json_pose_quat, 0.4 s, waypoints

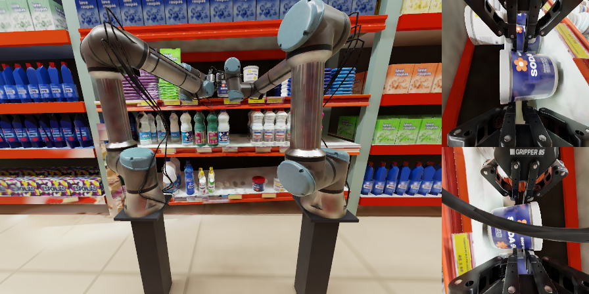R 560 -19 402, 98 -2 -19, 19 -10 98, 16. L 612 87 406, 83 -51 -21, -18 10 -98, 15. Camera -559 14 277, 97 4 -25, 4 -100 -2
{"right": {"position": [0.560, -0.019, 0.402], "rotation": [0.432, 0.577, 0.512, 0.467], "gripper": 0.016}, "left": {"position": [0.612, 0.087, 0.406], "rotation": [0.304, -0.382, 0.678, -0.550], "gripper": 0.015}}

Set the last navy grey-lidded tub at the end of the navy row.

{"right": {"position": [0.570, -0.016, 0.398], "rotation": [0.428, 0.570, 0.516, 0.475], "gripper": 0.015}, "left": {"position": [0.620, 0.083, 0.404], "rotation": [0.301, -0.377, 0.679, -0.553]}}
